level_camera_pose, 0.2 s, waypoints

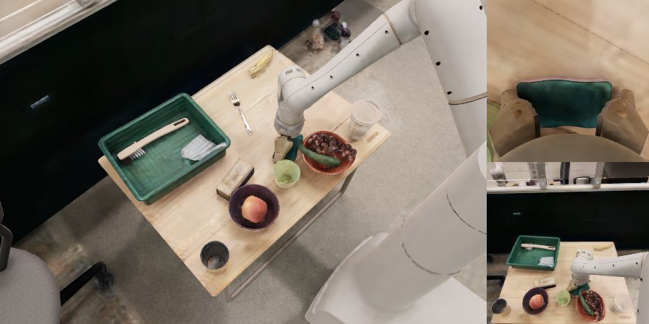R 142 1076 700, 0 100 0, 36 0 93, 139. Camera 1088, 0 86 51, 100 0 0
R535769425500600500536500593139

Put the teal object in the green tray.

R535769425500600500537500593099
